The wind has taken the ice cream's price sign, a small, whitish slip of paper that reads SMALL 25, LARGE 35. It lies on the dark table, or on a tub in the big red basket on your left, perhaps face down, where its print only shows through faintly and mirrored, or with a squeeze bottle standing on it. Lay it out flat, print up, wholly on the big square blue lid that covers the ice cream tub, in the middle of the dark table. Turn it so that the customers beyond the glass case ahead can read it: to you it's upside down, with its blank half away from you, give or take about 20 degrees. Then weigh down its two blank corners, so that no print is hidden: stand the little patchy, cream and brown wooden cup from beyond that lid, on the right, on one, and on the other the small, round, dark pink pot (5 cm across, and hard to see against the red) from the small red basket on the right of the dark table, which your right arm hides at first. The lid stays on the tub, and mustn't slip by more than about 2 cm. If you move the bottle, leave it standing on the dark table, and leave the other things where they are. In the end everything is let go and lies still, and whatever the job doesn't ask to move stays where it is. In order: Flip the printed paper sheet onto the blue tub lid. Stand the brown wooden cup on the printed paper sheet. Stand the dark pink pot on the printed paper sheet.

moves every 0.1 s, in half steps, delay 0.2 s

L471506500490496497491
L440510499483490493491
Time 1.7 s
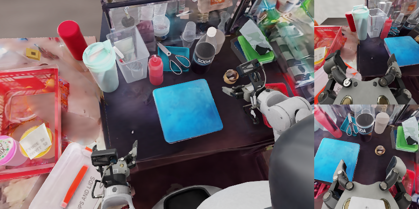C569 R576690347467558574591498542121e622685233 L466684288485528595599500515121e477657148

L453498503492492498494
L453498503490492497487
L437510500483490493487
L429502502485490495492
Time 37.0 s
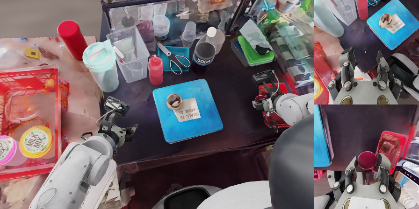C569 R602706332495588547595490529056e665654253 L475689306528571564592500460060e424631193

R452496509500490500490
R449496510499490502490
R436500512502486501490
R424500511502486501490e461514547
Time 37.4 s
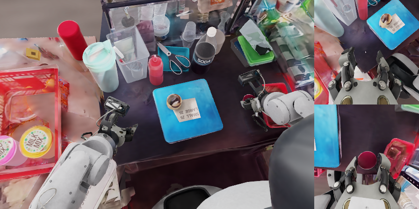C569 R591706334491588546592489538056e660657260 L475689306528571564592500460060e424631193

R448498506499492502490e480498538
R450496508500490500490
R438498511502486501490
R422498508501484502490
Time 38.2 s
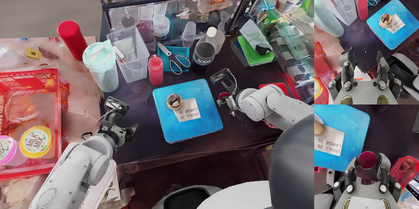C569 R567707336483588544584490553056e647662273 L475689306528571564592500460060e424631193

R448498506500490500490
R450502506500490500490e470492531
R437508509500486500490e461492534
R439506509502486501490
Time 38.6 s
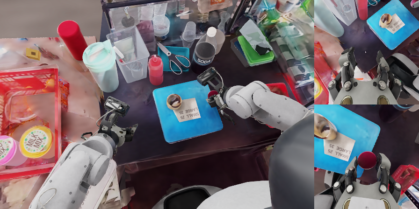C569 R556707338479588542579490560056e639663279 L475689306528571564592500460060e424631193

R448514508502494501490
R459522505
R466522502e475496515
R474520503e483492516
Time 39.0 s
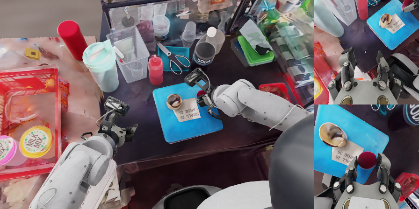C569 R545710339477588542575489565056e632663283 L475689306528571564592500460060e424631193

R482516505
R485514502
R487512500
R489512501
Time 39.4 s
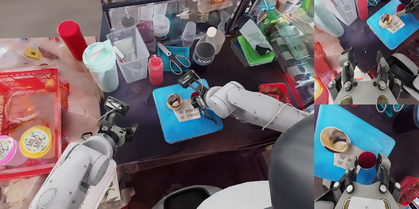C569 R541714340477588542575489565056e628663285 L475689306528571564592500460060e424631193

R492514500
R496516499e500494506
R498514499e502492507
R503506503500500500514
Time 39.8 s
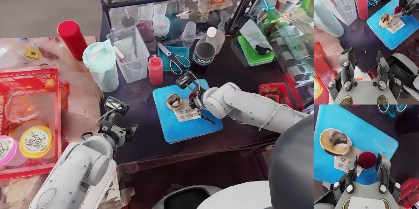C569 R539717340476588541575490565055e627663285 L475689306528571564592500460060e424631193

R501502502500500500514
R501502502500500500511
hold
hold
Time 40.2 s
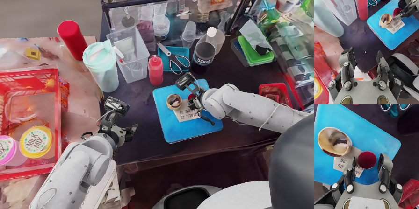C569 R539718340476588541575490565067e627663286 L475689306528571564592500460060e424631193

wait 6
R504472495
R507444492
R526422495503502503500
R551418496507504506500
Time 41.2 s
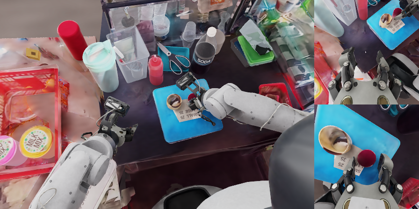C569 R539715339477588541575490565068e629662286 L475689306528571564592500460060e424631193

R569446499508504509508
R575474499508504509508e585470473
R578490496507506506505e583470466
R580488498507506506507
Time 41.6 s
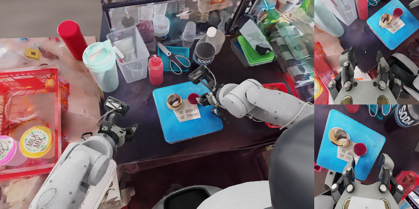C569 R549702338472585545577492563073e640657284 L475689306528571564592500460060e424631193

R578488498506506508506
R578488498507506506500
R578488498507506506507
R578488498507506506506
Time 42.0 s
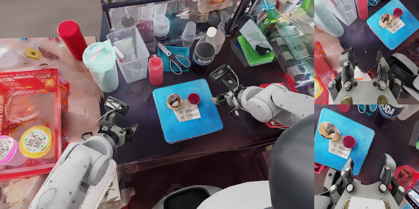C569 R564699338469581550580494560081e655650276 L475689306528571564592500460060e424631193

R578490496507506506500
R578490496507506506506
R574492495505506504506
R566494496506506502500
